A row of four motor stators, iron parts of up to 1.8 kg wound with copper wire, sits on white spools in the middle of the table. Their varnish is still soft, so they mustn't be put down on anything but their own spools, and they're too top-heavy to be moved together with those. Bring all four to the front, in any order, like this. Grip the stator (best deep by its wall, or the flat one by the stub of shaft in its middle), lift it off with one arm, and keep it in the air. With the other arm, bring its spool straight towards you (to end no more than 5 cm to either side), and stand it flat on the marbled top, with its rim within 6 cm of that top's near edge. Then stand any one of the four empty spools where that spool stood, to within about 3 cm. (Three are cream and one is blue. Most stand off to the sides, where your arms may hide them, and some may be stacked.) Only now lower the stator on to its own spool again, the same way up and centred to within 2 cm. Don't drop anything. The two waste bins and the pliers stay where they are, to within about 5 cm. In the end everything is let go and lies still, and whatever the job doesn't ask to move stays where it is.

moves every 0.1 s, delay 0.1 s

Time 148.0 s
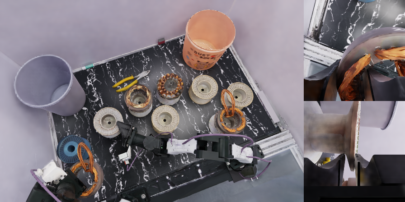C572 R459731294406502533497400500015 L425708231471590532574500568036

R500505500
R500505499
R500505500
R500505500
R502497495500498499490
R504490489500495499490
R509480473500488499490
R513464460500482501490
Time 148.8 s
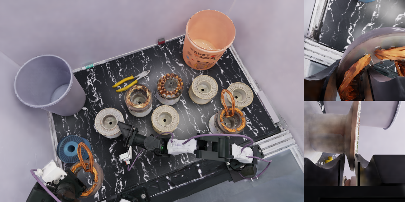C572 R462734292405507531493400501015 L425708231471590532574500568036

R515455451501478503490
R514456444501475505490
R510469450501478504490
R508489451500481502490
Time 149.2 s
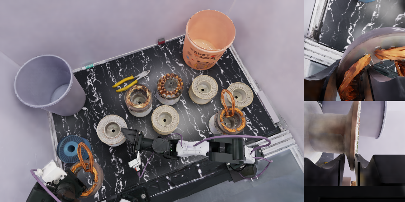C572 R467723281401504514496400500015 L425708231471590532574500568036

R506502451501483501490
R506506447501484501490
R503499458501487502490
R503498459501489504490
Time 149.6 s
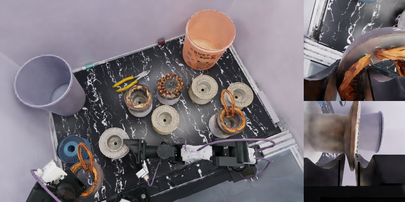C572 R469728268400507500493400500015 L425708231471590532574500568036

R503500460500490504490
R505506455500489503490
R504508463501491502490
R503517464501491501490
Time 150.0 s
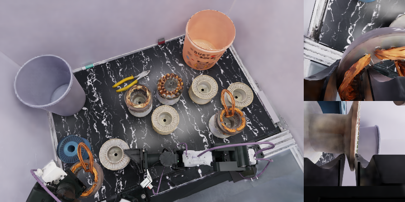C572 R470728257400503491497400500015 L425708231471590532574500568036

R503527467501492501490
R503531471501493500490
R503537477501494498490
R502534486501496498490
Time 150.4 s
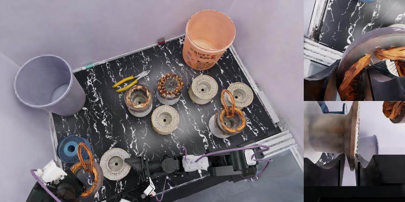C572 R471734249401503485497400500015 L425708231471590532574500568036

R500525493
R500521495
R499516496501498500534
R499511495501498500534
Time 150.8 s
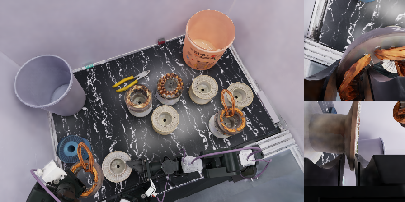C572 R472739248401503485497400500017 L425708231471590532574500568036

R499509495501498500531
R499515495501498497500
R499520495502498495500
R499520495502498495500
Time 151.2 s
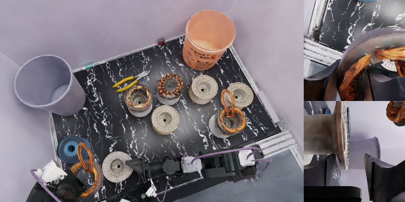C572 R472736248401498485502400500048 L425708231471590532574500568036

R499520496502498495500
R507517498501499495500
R516511500501499496500
R523502502497499497500
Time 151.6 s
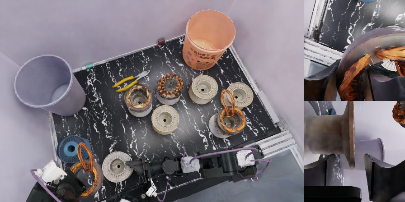C572 R472740248401502484498400500048 L425708231471590532574500568036

R526496503494499497500
R521481503492500501500
R517481503491500500500
R513476504486501500500
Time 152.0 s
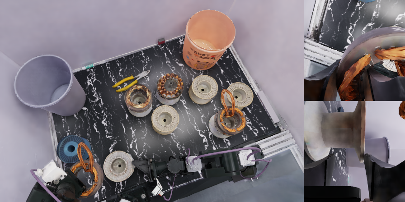C572 R479743248402506483494400503048 L425708231471590532574500568036

R511471504481501500500
R509470504481501500500
R507473504482501499500
R505485503487500497500
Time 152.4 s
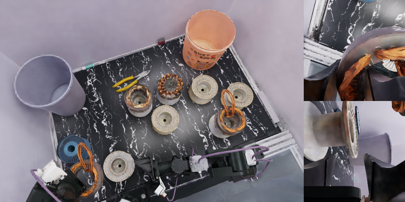C572 R481736248402501483496402517048 L425708231471590532574500568036

R505495503492500496500
R505500503495500496500
R505499503497501497500
R505497504497501497500
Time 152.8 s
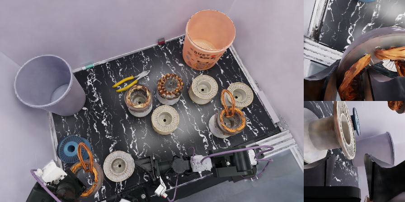C572 R481735247402501482495403522048 L425708231471590532574500568036

R504497504498501498500
R503496504
R502495503
R501498503
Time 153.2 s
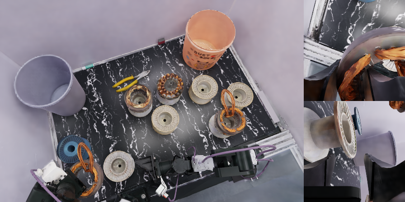C572 R482734247402502482493403524048 L425708231471590532574500568036

R501500503
R500500503
hold
hold
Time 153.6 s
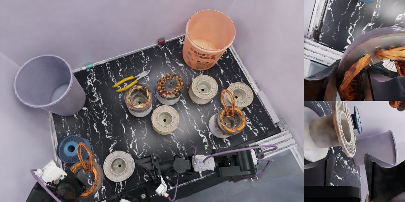C572 R483735248402503482493403524048 L425708231471590532574500568036

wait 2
R503498503497502499500
R507498506495504498500
R514496514490507497500
R518495521486511496500
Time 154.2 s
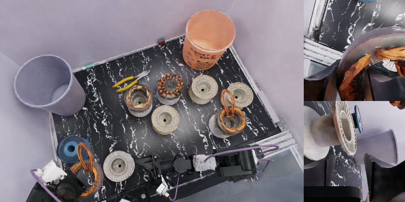C572 R485734249401504484491405529048 L425708231471590532574500568036

R520495527482514494506
R519496531480516493506
R517498531478517492507
R516503531477517491500
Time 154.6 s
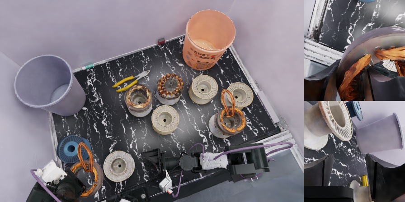C572 R491729256400505494493411544054 L425708231471590532574500568036

R514508531476517489505
R513511530476517488500
R512512530476517488505
R511511528476516488500
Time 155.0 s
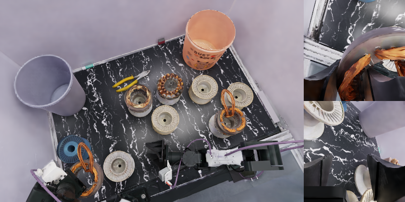C572 R496728265401515508495425566060 L425708231471590532574500568036

R510509528476516488505
R508505527476515489500
R507499527476515490505
R508498525476515491500
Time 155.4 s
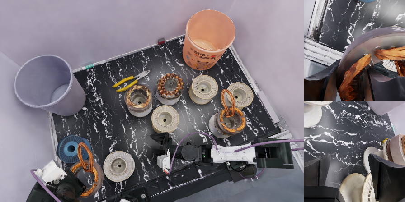C572 R499729273405526517498440580064 L425708231471590532574500568036

R511499524475514491505
R512500523475513490500
R513502521475512490505
R512501519474511490500
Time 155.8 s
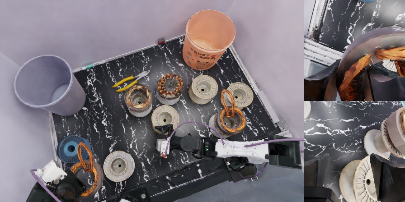C572 R504727282410537524508459591069 L425708231471590532574500568036

R511502516474509491505
R510503513476508492500
R507503508480505494500
R505503504483504495500
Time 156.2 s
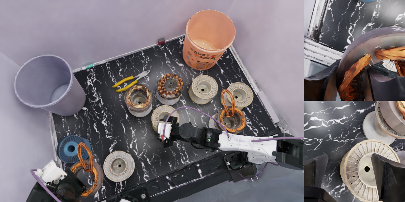C572 R508728288416549525516479596074 L425708231471590532574500568036

R503500502486502496500
R501497504488502497500
R499495504489502498500
R498495503491501499500
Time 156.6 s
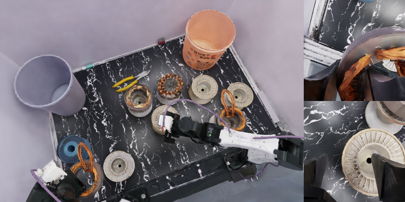C572 R511729290420555522520491598074 L425708231471590532574500568036

R497496503492501499500
R498497503491501499500
R496496503493500500500
R494496502495500500500
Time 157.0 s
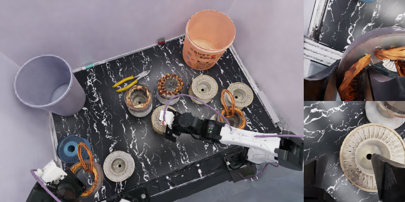C572 R513729291421558519522498597074 L425708231471590532574500568036

R493497500
R492496499
R492496500
R492496500
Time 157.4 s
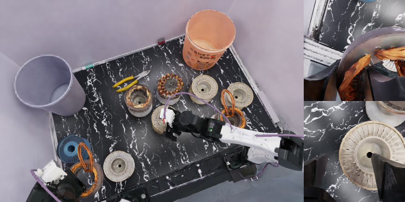C572 R513729291421559518523500597074 L425708231471590532574500568036

R492497501
R495502500
R498506500
R500507499
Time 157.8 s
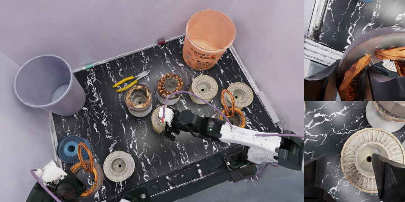C572 R511727292420558518522500598074 L425708231471590532574500568036

R500503499
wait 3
R497503501
R494507501500500498500
R492516501500500496500
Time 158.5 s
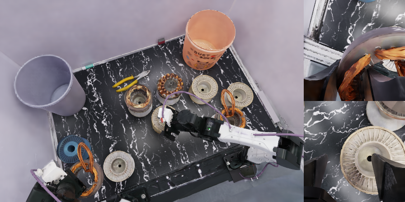C572 R510730292421559517522501598074 L425708231471590532574500568036

R490521501499500494500
R494524500499500493500
R496523499499500493500
R499517498500500495500
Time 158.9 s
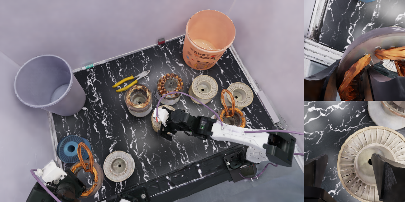C572 R509736292425564515522502598074 L425708231471590532574500568036

R500512498501500496500
R500508499501500497500
R500507499
R500505500502501498495
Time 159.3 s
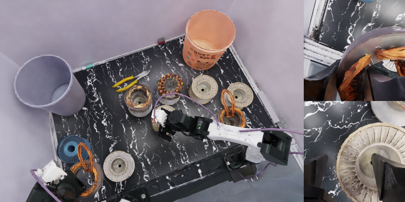C572 R509739292427567514521503598074 L425708231471590532574500568036

R500503500502501498495
hold
hold
hold
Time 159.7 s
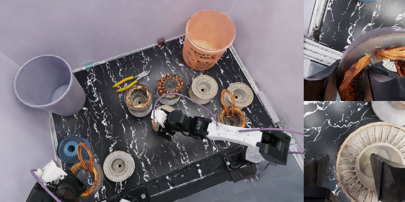C572 R509740292427567515522502598070 L425708231471590532574500568036

hold
R500501500501500500460
R500500501500500500460
R500500501500500500460
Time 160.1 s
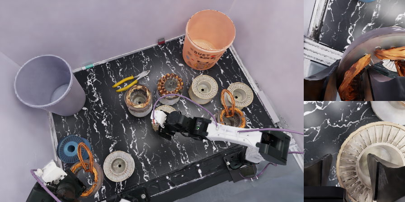C572 R509740292428568516523501597038 L425708231471590532574500568036

R500500500500499500463
R500500500500499500463
R500500500500499500463
R500492500
